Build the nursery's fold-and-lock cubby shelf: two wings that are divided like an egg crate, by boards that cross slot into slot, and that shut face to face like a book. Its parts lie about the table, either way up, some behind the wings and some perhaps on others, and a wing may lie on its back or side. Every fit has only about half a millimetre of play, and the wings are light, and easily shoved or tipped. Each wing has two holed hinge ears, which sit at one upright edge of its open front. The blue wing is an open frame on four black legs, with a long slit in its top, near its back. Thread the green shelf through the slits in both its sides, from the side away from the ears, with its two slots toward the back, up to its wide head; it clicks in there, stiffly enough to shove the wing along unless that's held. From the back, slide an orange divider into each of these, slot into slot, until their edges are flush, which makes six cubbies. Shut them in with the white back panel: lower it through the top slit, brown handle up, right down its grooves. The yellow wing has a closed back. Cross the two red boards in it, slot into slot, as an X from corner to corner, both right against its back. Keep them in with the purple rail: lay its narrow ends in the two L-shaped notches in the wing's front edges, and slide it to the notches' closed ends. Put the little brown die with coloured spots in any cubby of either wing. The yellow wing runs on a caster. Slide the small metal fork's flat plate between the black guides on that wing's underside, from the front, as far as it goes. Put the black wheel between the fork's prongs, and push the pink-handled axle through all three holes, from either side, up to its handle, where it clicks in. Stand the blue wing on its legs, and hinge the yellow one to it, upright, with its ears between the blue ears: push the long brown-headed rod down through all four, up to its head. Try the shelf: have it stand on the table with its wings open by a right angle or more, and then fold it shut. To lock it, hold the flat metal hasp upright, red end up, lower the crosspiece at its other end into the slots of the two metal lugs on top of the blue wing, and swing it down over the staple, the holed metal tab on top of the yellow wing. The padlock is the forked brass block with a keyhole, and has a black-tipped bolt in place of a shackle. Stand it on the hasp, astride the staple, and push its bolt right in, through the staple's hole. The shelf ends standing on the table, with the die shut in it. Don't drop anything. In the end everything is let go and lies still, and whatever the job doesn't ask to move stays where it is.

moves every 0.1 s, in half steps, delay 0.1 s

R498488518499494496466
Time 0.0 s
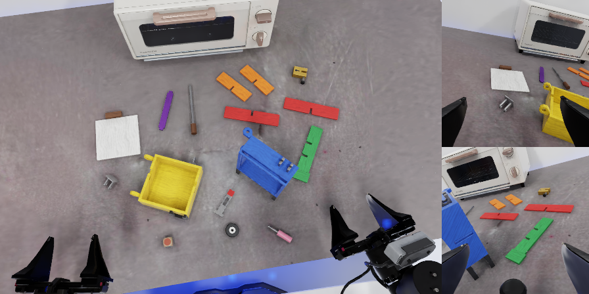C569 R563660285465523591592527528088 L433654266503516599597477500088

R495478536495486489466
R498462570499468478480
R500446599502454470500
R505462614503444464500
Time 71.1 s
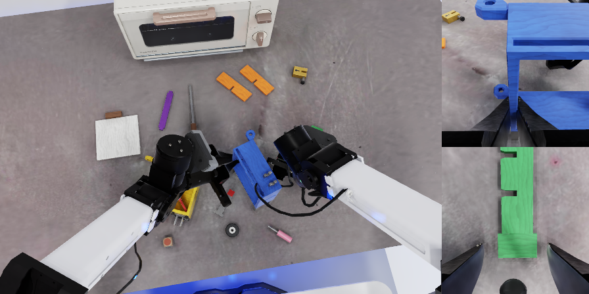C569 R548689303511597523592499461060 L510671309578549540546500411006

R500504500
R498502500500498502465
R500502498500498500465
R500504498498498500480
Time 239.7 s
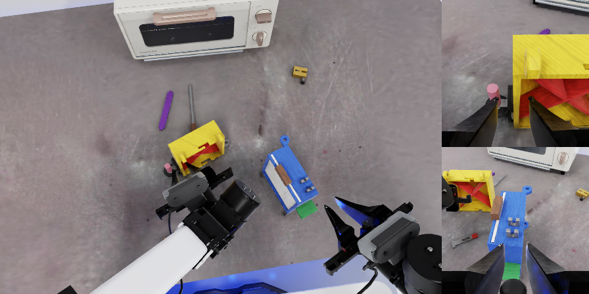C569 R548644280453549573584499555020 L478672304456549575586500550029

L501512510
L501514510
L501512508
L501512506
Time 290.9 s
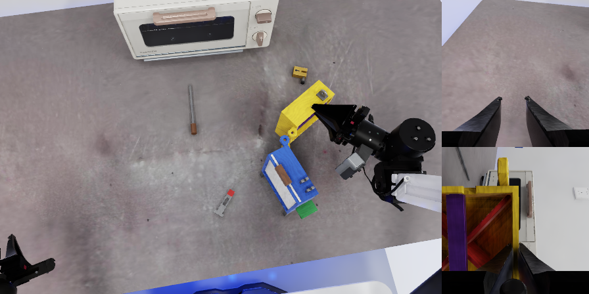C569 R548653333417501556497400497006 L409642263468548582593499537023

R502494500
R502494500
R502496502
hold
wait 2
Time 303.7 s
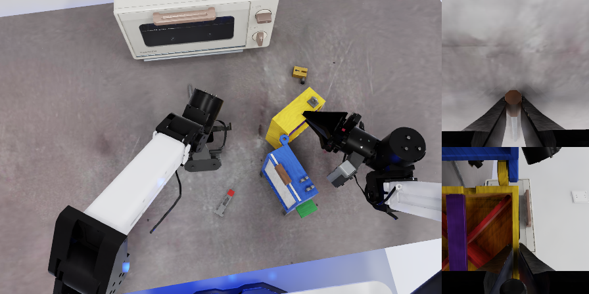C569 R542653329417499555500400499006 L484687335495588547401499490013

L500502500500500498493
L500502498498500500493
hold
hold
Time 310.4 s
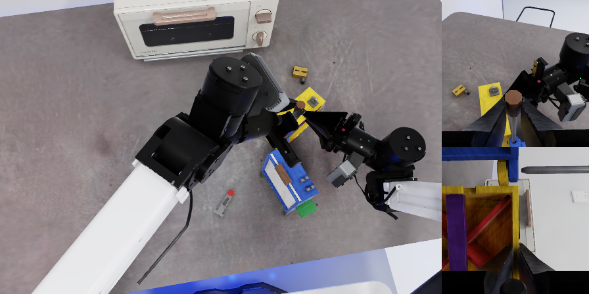C569 R542653329417499555500400499006 L533620313577550540546500411013

L500504500
L500504500
hold
hold
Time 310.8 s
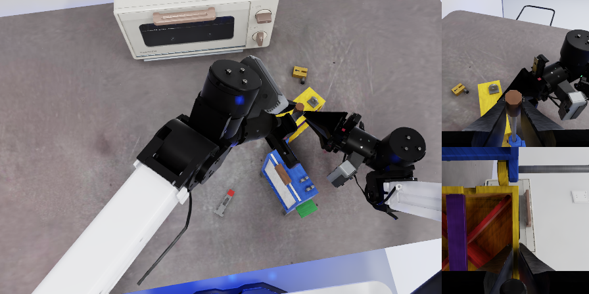C569 R542653329417499555500400499006 L533621313577550540546500411013

hold
hold
L500506500
L500512500
L500516500
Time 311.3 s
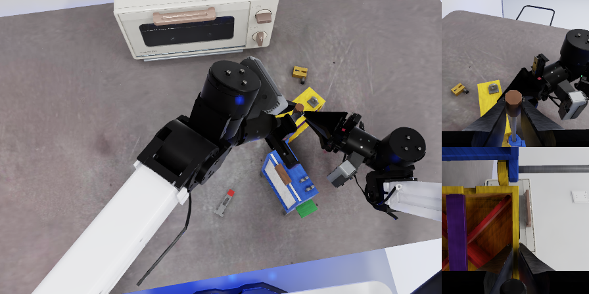C569 R542653329417499555500400499006 L533622313577550540546500411013

L500514500
L502514500
L502518500
L502520500
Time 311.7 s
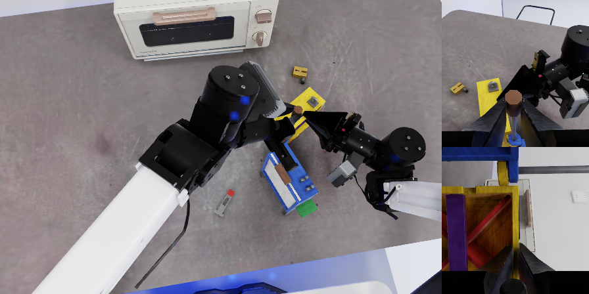C569 R542653329417499555500400499006 L532624313577549540546500411013

L500518500
L500516500
L500516500
L502516500
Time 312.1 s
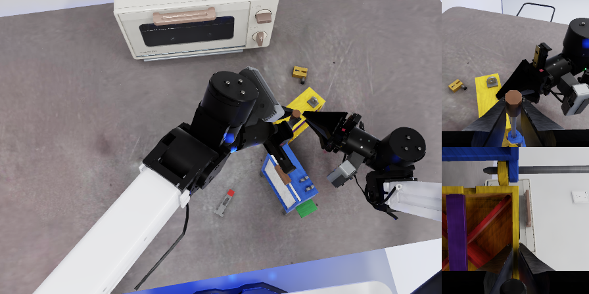C569 R542653329417499555500400499006 L532627313577550540546500411013

L502516500
L500516500
L500516500
L500516500
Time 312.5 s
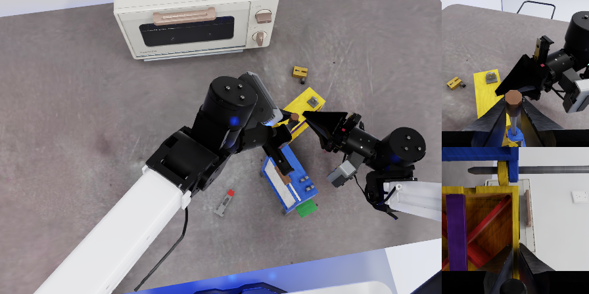C569 R542653329417499555500400499006 L532630313577550540546500411013

L502516500
L502516500
L500516500
L500518500
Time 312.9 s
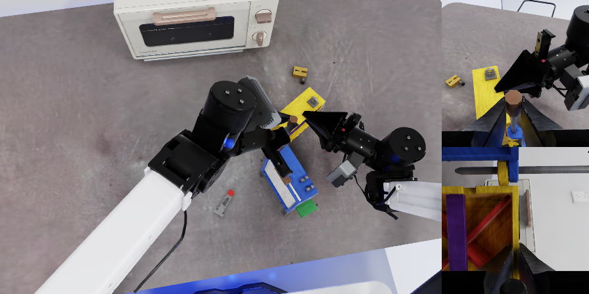C569 R542653329417499555500400499006 L532633313577550540546500411013

L502518500
L502516500
L500518500
L500518500
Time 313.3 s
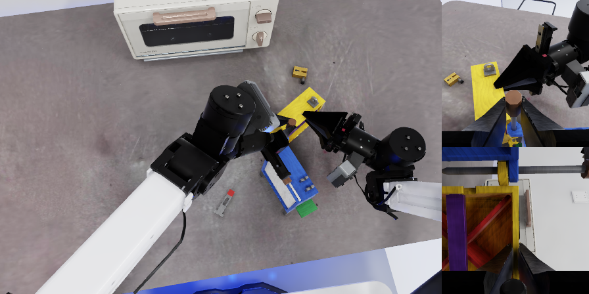C569 R542653329417499555500400499006 L532636313577549540546500411013

L502518500
L502518500
L502520500
L502522500
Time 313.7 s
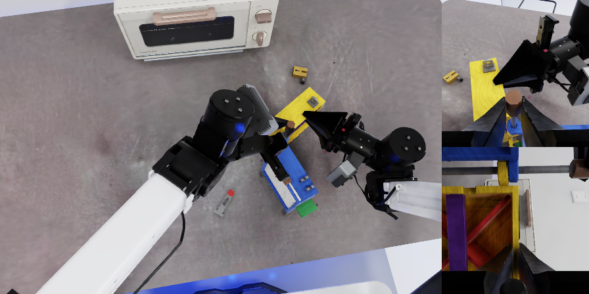C569 R542653329417499555500400499006 L532638313577549540546501411013

L502524500
L502522500
L502522500
L502520500
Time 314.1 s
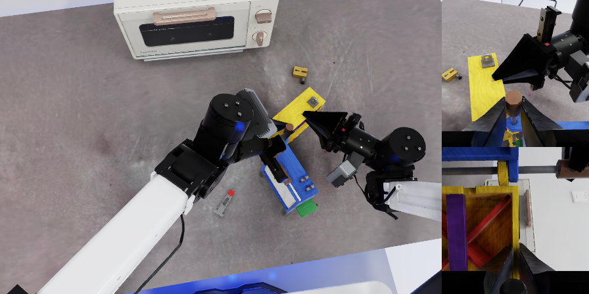C569 R542653329417499555500400499006 L532641313577549540546501411013

L502518500
L502516500
L502516500
L502518500
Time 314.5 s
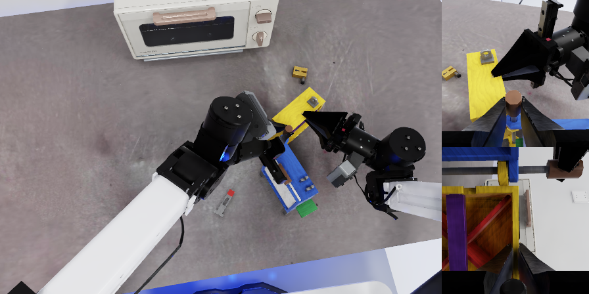C569 R542653329417499555500400499006 L532643313577549540546501411014

L502522500
L502518500
L502514500
L500514498
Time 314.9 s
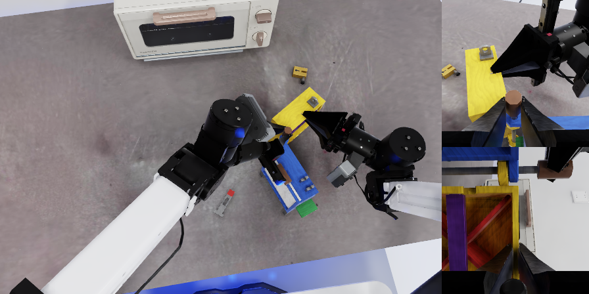C569 R542653329417499555500400499006 L532645313577549540546501411014

L500516498
L500516498
L500518498
L498520498
